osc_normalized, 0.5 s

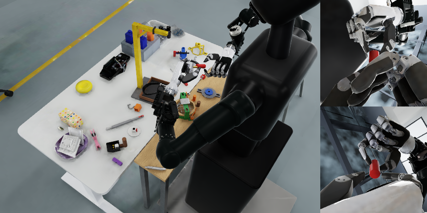R 253 -8 351, 43 83 35, -44 53 -72, 27, tips -15 120 192, -16 174 200, -26 128 150, -48 134 143, -69 139 137. L 265 20 362, -56 -74 38, 83 -53 19, 17, tips 57 137 190, 60 177 200, 60 135 146, 80 139 136, 101 145 128. Camera -145 775 1143, 40 -48 -78, -77 -64 0

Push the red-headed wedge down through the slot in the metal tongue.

[0.027, 0.050, 0.017, 0.000, 0.000, 0.000, 0.32, 0.000, 0.000, 0.000, 0.000, 0.000, 0.000, 0.000, 0.000, 0.000, 0.000, 0.000, 0.000, 0.000, 0.000, 0.000, 0.000, 0.000, 0.000, 0.000, 0.000, 0.000, 1.00, 0.000, 0.000, 0.000, 0.000, 0.000, 0.000, 0.000, 0.000, 0.000, 0.000, 0.000, 0.000, 0.000, 0.000, 0.000]
